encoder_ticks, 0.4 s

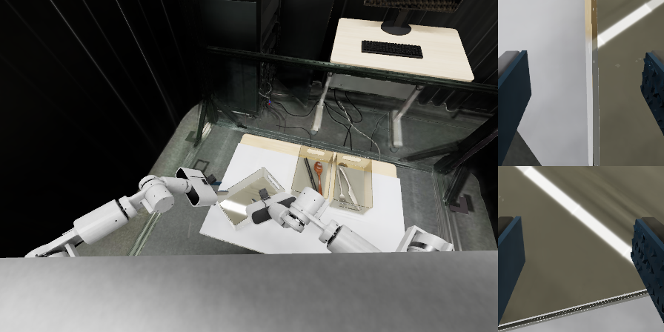R joints -76 96 42 -78 -13 57 32, 430 -28 108, 58 23 -78, 37 -93 0, 45. L joints -103 -81 143 -81 -23 43 10, 486 127 106, 36 -55 -76, -83 -56 1, 47. Torso joints 283. Base. Camera 60 -1 887, 56 2 -83, -1 -100 -3
1185,3135,2520,1160,1903,2701,2415,45,871,1124,3671,1121,1788,2534,2158,47,283,0,0,2048

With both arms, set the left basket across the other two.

1154,3239,2442,1288,1777,2574,2434,45,871,1124,3671,1121,1788,2534,2158,45,283,0,0,2048
